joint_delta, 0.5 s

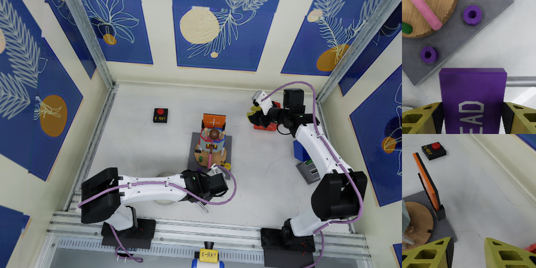R joints 9 95 80 -27 -35 -37, 435 -138 234, 51 66 -55, 84 -53 13, 25. L joints -70 88 56 -41 -20 -24, 163 28 84, 41 -14 -90, -64 -75 -18, 49. Camera -119 40 946, 52 2 -85, 7 -100 2

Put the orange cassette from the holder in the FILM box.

R560652691321434380501 L458436428649370668475
